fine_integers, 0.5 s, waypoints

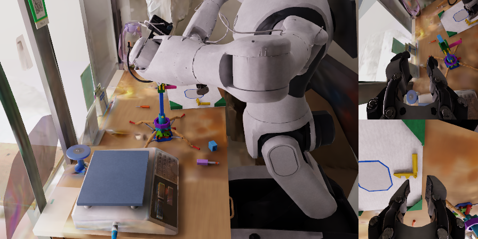R 224 -270 80, -23 7 -97, -20 97 12, 30. L 420 77 402, 22 -89 -40, -86 1 -50, 29. Camera 245 1013 825, 6 -81 -58, -100 -7 0
22387,-27002,8025,3078,-28998,-1461,2974,41951,7740,40208,13487,-19060,14304,2892

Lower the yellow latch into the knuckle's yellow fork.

21961,-27217,2022,2962,-29072,-1048,3068,41944,7722,40235,13489,-19064,14296,2750
